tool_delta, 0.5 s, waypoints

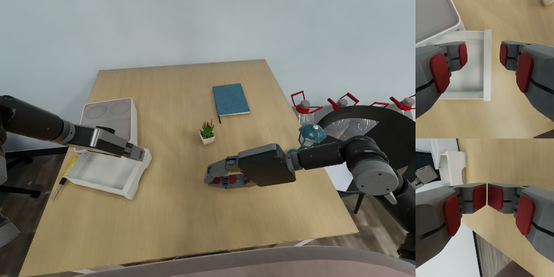R -6 594 296, -81 58 11, 57 82 -8, 6. L -255 540 359, 11 91 41, 97 -1 -24, 62. Base. Head -7 52. Camera 668, 0 79 62, 100 0 0

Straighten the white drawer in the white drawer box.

R500500500500500500499 L488508527501501498489
